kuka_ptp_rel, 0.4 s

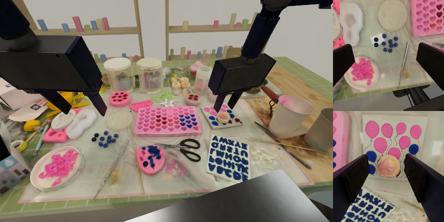R joints 47 62 -31 -88 124 84 46, 424 -310 64, 14 0 -99, 2 -100 1, 48. L joints -48 84 -3 -81 -123 95 -60, 426 108 154, 24 -9 -97, -35 -94 0, 86. Torso joints 369. Base. Head -16 42. Camera 112 -15 385, 72 -20 -67, -28 -96 -1

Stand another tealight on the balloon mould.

R: PTP_REL {A1 -0.48, A2 0.89, A3 0.38, A4 2.22, A5 0.18, A6 0.90, A7 -0.97}
R: GRIP(47.5)
